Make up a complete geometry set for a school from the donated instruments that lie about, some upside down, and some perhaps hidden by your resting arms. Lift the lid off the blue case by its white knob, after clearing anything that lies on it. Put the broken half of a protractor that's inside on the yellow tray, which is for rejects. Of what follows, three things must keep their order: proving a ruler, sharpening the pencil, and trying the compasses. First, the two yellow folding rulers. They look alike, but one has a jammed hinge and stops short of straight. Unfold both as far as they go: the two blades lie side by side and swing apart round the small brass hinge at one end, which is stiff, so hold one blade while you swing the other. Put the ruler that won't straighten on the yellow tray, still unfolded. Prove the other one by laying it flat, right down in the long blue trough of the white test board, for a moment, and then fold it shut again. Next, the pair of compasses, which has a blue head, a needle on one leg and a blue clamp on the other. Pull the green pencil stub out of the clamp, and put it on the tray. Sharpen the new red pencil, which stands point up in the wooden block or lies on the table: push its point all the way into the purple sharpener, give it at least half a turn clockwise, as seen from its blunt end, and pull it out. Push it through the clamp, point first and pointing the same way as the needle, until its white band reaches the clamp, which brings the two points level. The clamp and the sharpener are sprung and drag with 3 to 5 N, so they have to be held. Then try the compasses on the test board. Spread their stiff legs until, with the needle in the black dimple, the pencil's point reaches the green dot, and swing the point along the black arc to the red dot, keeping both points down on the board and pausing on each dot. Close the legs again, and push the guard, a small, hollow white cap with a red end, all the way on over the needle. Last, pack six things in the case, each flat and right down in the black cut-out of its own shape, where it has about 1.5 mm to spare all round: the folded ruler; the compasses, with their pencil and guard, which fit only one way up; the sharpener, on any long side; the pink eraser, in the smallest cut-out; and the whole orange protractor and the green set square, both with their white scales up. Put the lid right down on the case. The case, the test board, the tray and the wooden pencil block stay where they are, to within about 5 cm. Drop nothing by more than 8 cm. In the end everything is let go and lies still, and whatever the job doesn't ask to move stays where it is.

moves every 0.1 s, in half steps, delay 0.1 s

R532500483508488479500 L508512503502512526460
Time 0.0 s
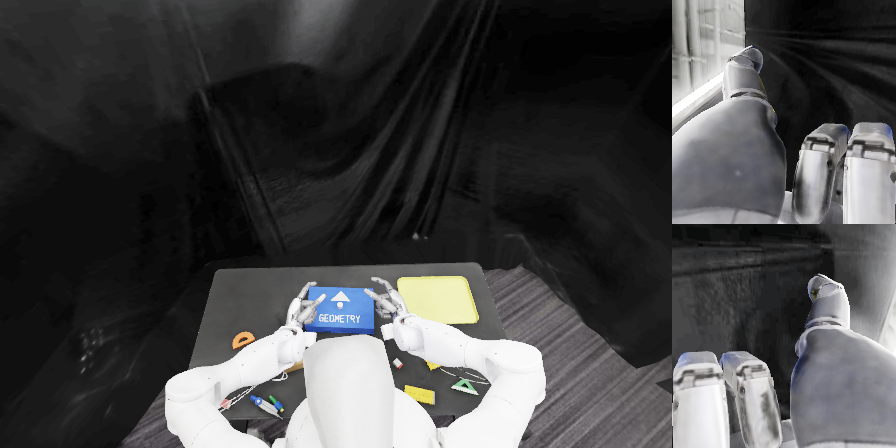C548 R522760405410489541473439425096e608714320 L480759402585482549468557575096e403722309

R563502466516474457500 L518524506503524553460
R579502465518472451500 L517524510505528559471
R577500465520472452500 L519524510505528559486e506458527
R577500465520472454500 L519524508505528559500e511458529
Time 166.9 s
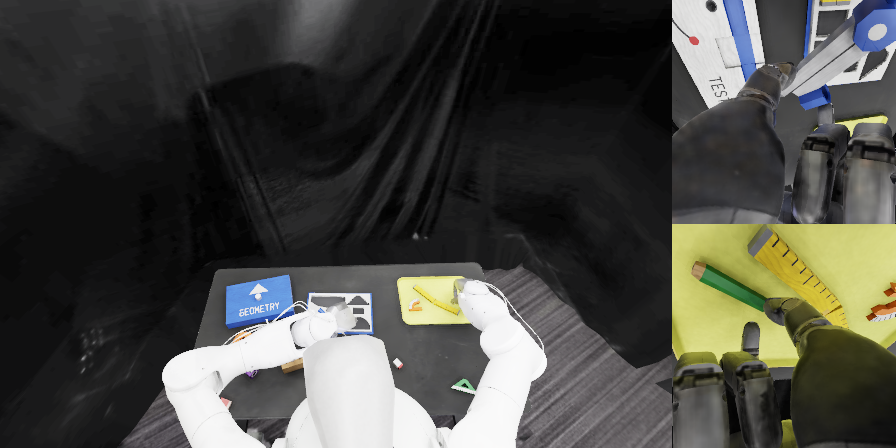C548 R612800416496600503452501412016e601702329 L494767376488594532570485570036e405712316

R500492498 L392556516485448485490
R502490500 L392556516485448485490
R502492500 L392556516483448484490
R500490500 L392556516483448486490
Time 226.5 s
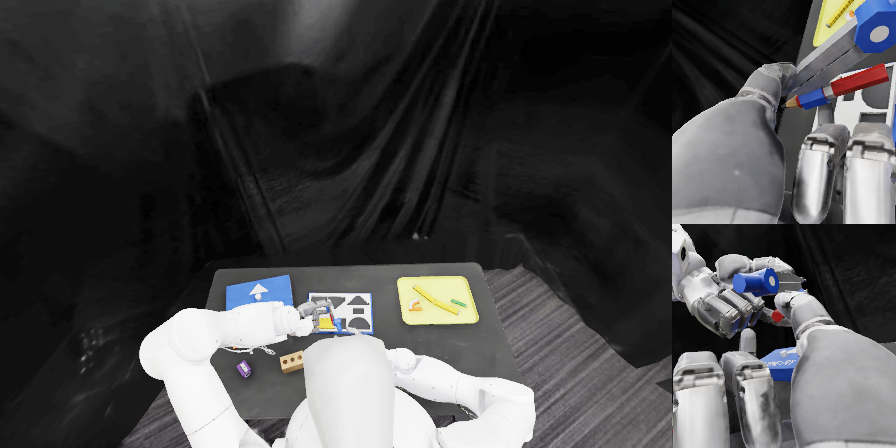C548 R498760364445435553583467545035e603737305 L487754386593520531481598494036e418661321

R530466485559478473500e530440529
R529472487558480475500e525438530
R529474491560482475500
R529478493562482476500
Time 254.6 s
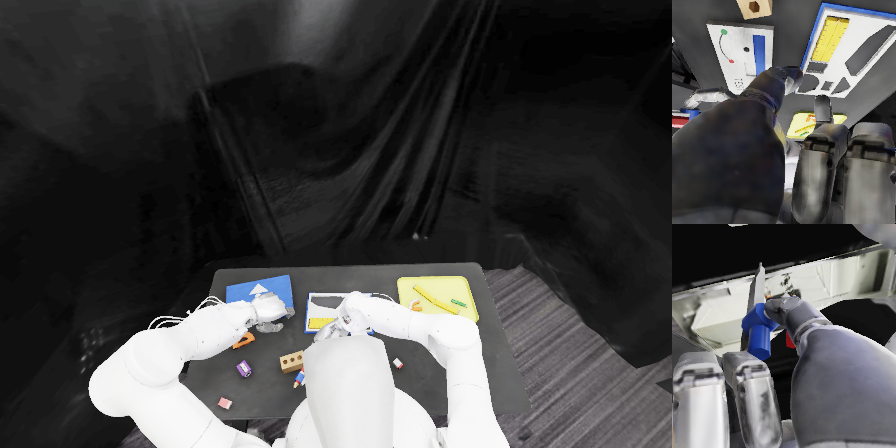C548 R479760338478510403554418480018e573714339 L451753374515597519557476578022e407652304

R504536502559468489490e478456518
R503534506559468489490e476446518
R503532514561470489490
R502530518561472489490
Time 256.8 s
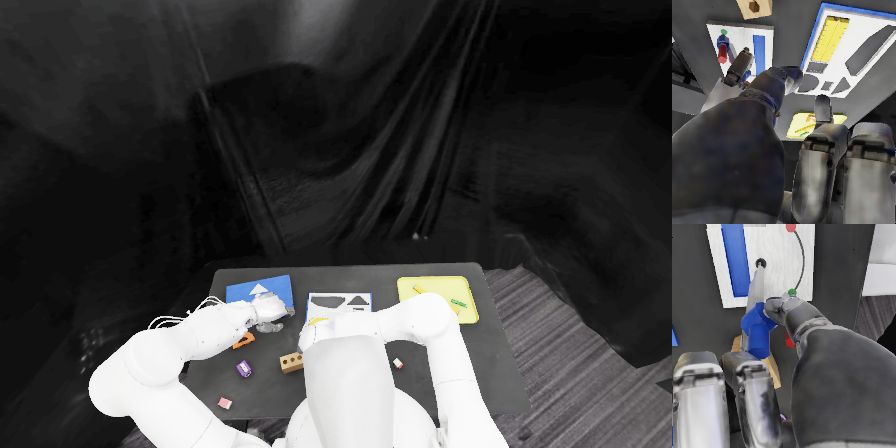C548 R478781354538592501569472433018e554692344 L451753374515597519557476578022e407652304

R498504500
R496506500500500498490e500520500
R496506500e498522498
R498504502498502498490
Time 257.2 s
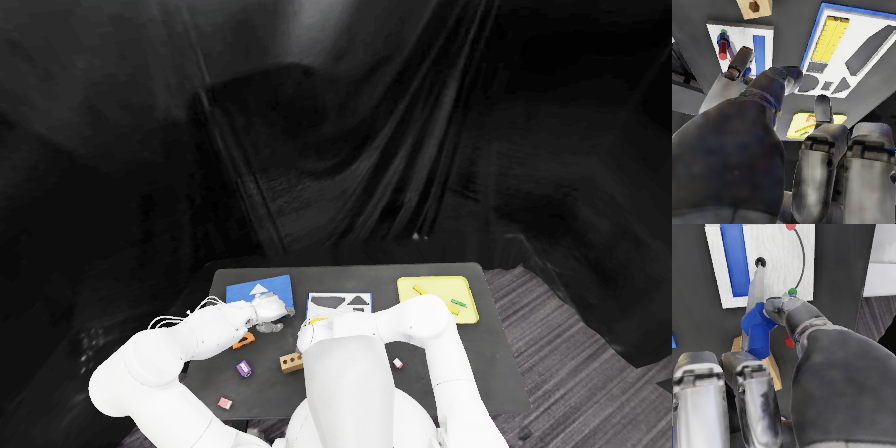C548 R478782354539592501568471433018e553694344 L451753374515597519557476578022e407652304

R500504502
R500506498
R500506498
hold
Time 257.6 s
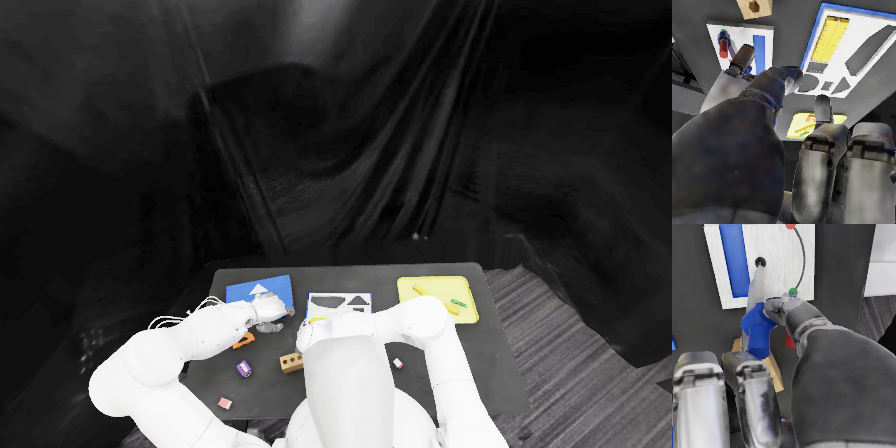C548 R478782354540592499568470433018e553696343 L451753374515597519557476578022e407652304

hold
hold
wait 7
R505500494502486502490
R507500489503472506490
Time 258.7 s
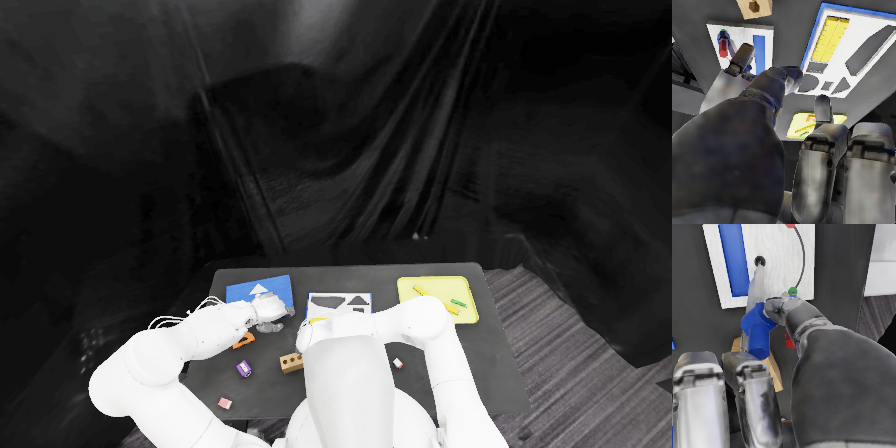C548 R477782354540592499568470433018e553696343 L451753374515597519557476578022e407652304

R509500489503470506490
R509500489503470506490
R509500489503472506490e528494501
R511498491503472506490e528498501
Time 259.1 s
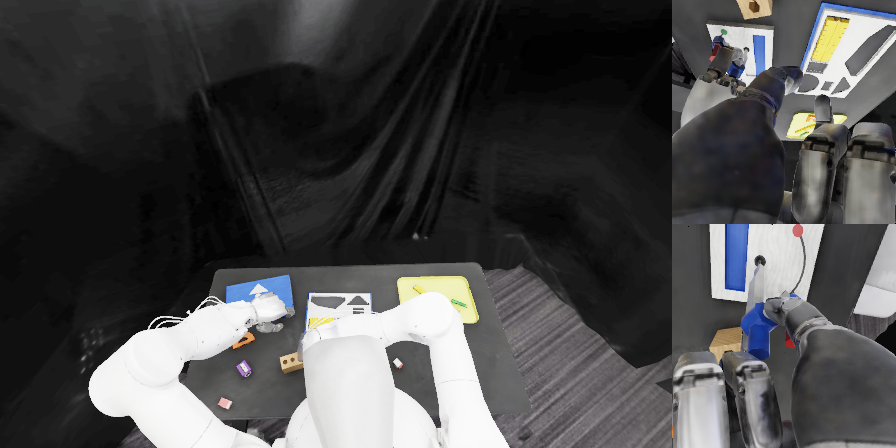C548 R479782351533594511584476451018e557691344 L451753374515597519557476578022e407652304

R513500491503474508490
R513500491505476509490
R513500493503476508490
R514500495503474508490
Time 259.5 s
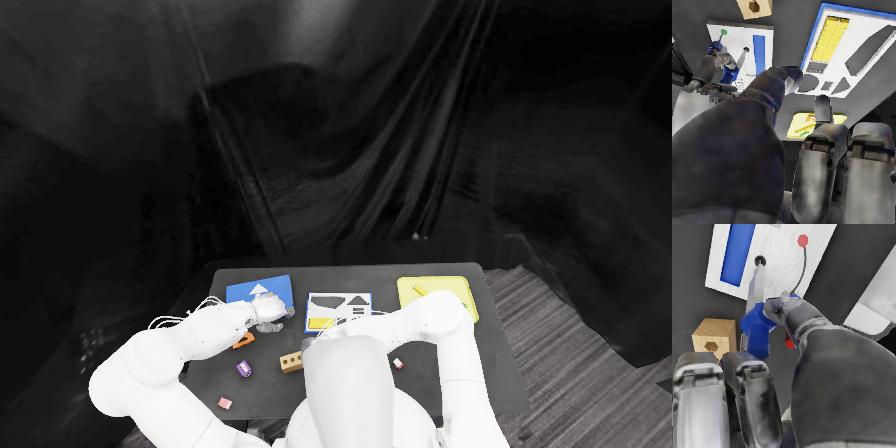C548 R481781348524595520593483469018e563690344 L451753374515597519557476578022e407652304

R514500495503474508490
R514500495503476508490
R514500497501476508490
R516500497501476508490
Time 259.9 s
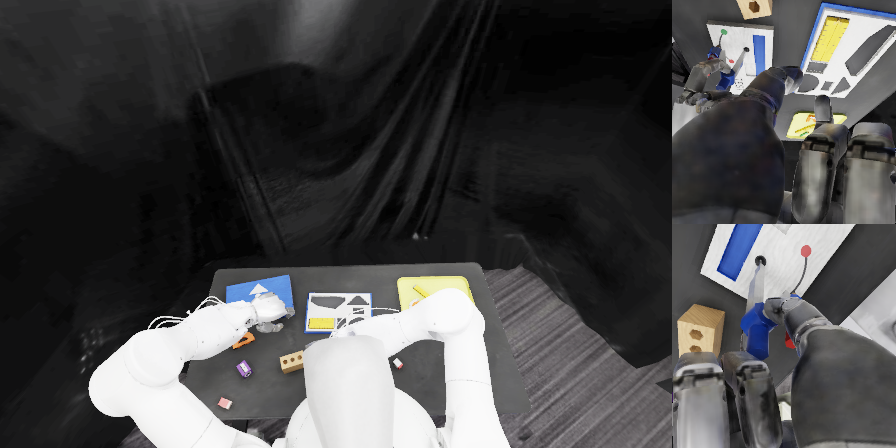C548 R483781347512596525599491488018e567687343 L451753374515597519557476578022e407652304

R516500499501476508490
R516500499501476508490
R510502501502486504490
R510502503500488502490
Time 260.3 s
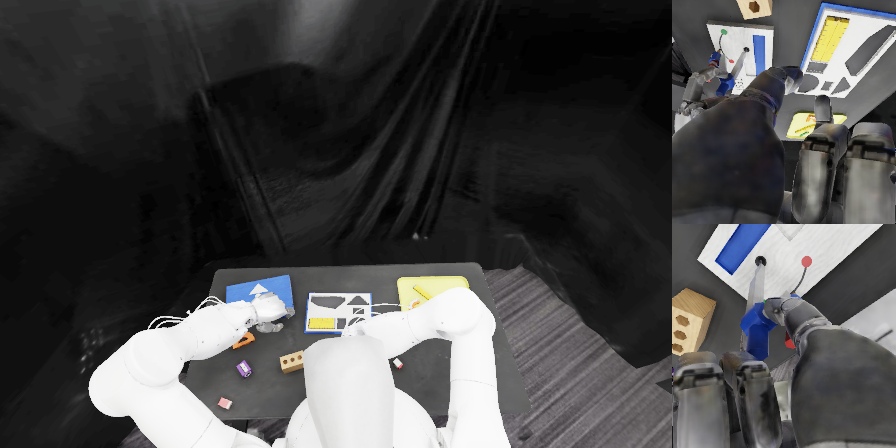C548 R486781346501596527600497505018e572685343 L451753374515597519557476578022e407652304

R514502501500482504490
R512502501500486504490
R510502503500488504490e498482498
R512502503500484504490e494478499
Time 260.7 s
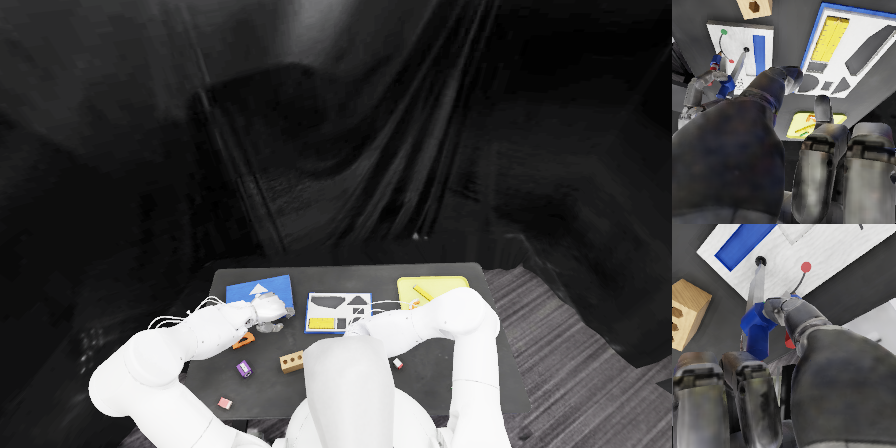C548 R487781346495596527599501516018e574684342 L451753374515597519557476578022e407652304

R512502503500484504490
R508502503500492502490
R508502503500488500490
R508502505500476500490e478478500
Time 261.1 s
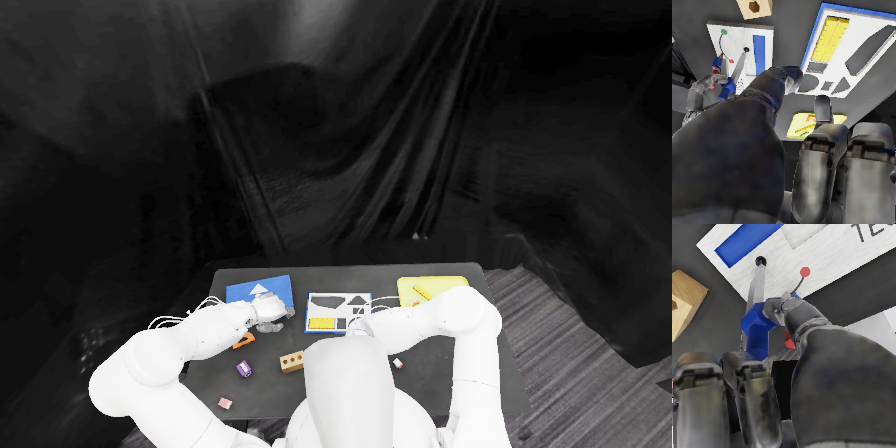C548 R489781346489596525596504526018e573681342 L451753374515597519557476578022e407652304

R508502505500474498490e470472501
R508502503502476498490
R508502503502474498490
R510502505500474498490
